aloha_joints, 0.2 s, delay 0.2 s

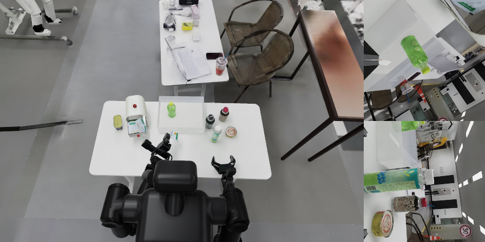R joints 27 1 -10 -91 -10 -23 22, 390 -268 100, 99 13 -2, 13 -99 -9, 107. L joints 13 5 -21 -112 57 3 28, 477 80 165, 94 -15 -32, 17 -58 79, 2. Camera -106 -29 1422, 48 1 -88, 3 -100 0
[0.225, 0.087, -0.373, -1.958, 1.002, 0.060, 0.491, 0.02, 0.465, 0.010, -0.176, -1.596, -0.174, -0.404, 0.376, 1.00]

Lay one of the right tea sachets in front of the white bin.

[0.048, 0.012, -0.686, -1.554, 1.185, -0.320, 0.404, 0.00, 0.465, 0.010, -0.176, -1.596, -0.174, -0.404, 0.376, 1.00]
